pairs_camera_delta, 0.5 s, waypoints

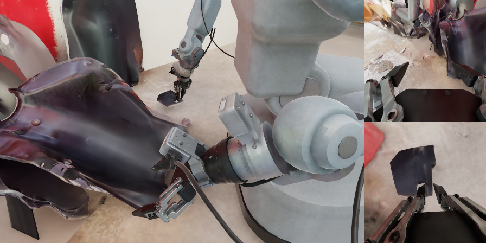R -14 -119 1342, -16 66 74, 80 -36 49, 23. L -69 122 476, -80 36 49, 22 -57 79, 101. Camera 750, 0 -82 -58

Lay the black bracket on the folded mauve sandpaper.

R: position x=+68 y=+69 z=-108 rotation rx=-0.5 ry=+4.7 rz=+3.3 grip=-23
